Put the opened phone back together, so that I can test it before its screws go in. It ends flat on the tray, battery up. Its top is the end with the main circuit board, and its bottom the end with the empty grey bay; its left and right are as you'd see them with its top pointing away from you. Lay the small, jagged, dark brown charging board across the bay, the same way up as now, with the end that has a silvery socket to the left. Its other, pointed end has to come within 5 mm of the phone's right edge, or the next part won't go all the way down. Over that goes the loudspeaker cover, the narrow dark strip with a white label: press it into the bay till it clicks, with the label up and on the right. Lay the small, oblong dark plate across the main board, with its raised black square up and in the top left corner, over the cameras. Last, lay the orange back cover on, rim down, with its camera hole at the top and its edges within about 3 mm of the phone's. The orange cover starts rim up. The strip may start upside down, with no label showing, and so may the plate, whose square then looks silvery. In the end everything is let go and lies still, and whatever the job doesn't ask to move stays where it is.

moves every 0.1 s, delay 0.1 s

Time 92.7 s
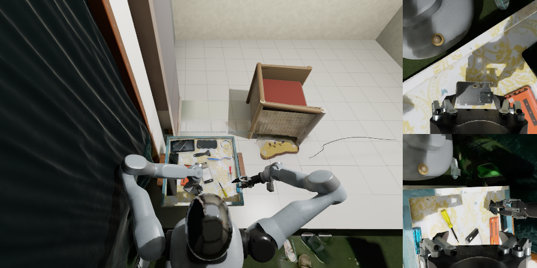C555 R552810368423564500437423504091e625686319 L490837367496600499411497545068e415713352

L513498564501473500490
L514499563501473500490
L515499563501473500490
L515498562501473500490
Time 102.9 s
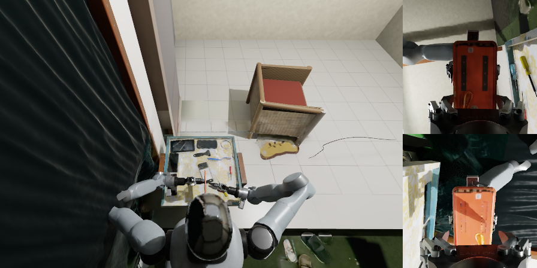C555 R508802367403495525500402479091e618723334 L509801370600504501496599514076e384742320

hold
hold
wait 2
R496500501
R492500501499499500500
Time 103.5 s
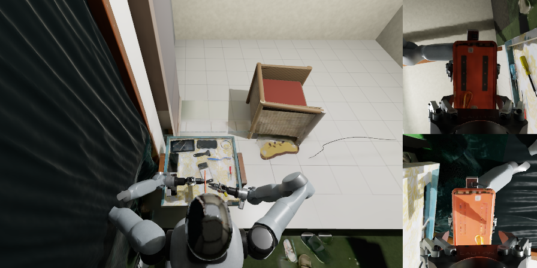C555 R507802367403494525500402479091e617723335 L509801370600504501496599514076e384742320

R489500501
R489499502
R491499502e490497510
R494500501e490497510
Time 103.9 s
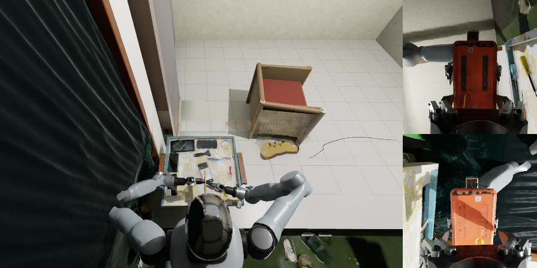C555 R504802368403494524500402480091e615724337 L509801370600504501496599514076e384742320

R497500500499499500460
R499499500499500500460
R499499500500500500460
R499499500500500500460
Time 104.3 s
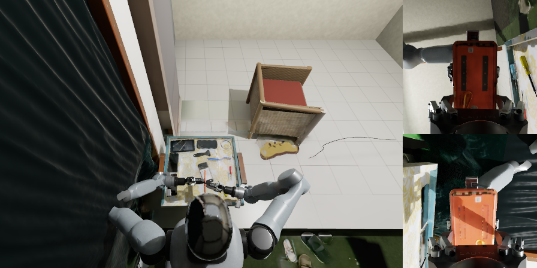C555 R502802368403495524501402481075e613723339 L509801370600504501496599514076e384742320

R500500500500500500460
R500500500500500500460
L500500500500500500515
L499500500500500500515
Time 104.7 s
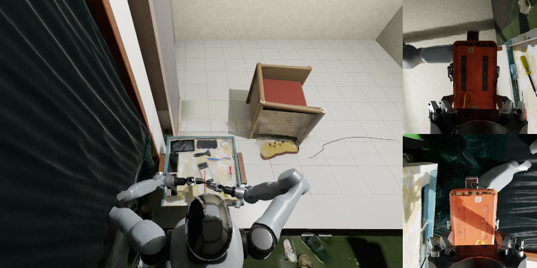C555 R502802368403495524501402481075e613723339 L509801370600504501496599514076e384742320

L493500499500500500512
L486500499
R500500501 L473502500500500505500
R500501502500500498490e495494505 L464504500500500509500
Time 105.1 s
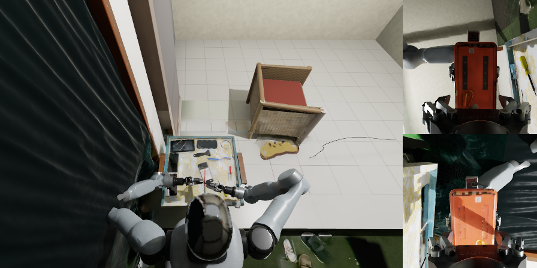C555 R502802368403495524501402481075e613721339 L504801370600506500494599514089e381738317

R500505509501501490490e495479506 L462505500499500522500
R500509514503501483490 L465510497498500534500
R501510521504501476490 L457502496500500539500
R501513525504501470490 L449505491499501542500
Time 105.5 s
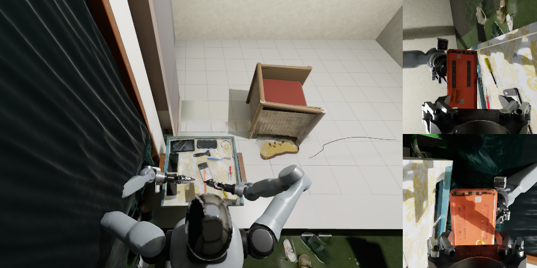C555 R503809373405518526476405479075e610710342 L485807371586551501449585513089e374723309

R500510528504500469490 L443503493498501540500
R500511526504499469490 L442504492498502537500
R501512526504498469490e466455511 L460505493499501525500
R500513525503498469490e459460512 L482505492498501513500
